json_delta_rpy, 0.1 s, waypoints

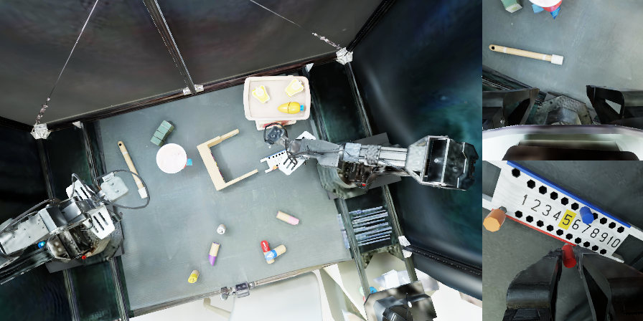R 90 -286 59, 1 0 -100, 61 -79 0, 8. L 77 279 253, 5 -9 -99, -92 -39 -1, 60. Camera 41 -83 1002, 9 -3 -100, -25 -97 0

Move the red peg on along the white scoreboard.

{"right": {"position": {"x": 1.3, "y": -18.9, "z": -16.0}, "rotation": {"roll": -0.7, "pitch": 0.3, "yaw": -0.4}, "grip": 0.00}, "left": {"position": {"x": -0.4, "y": -0.3, "z": -0.8}, "rotation": {"roll": -0.3, "pitch": -0.1, "yaw": 0.7}}}
